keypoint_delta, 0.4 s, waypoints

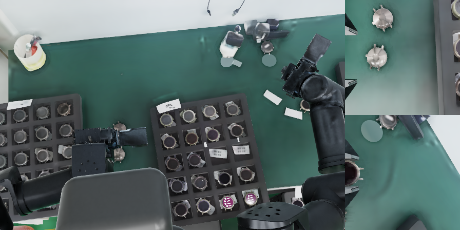R 383 1179 452, 22 90 37, 85 1 -53, 39. L -192 1178 213, 1 100 1, 12 1 -99, 64. Camera 1245, 0 96 27, 100 0 0

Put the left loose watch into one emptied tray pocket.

R412489386475500494469499534 L500500500501500495500500504
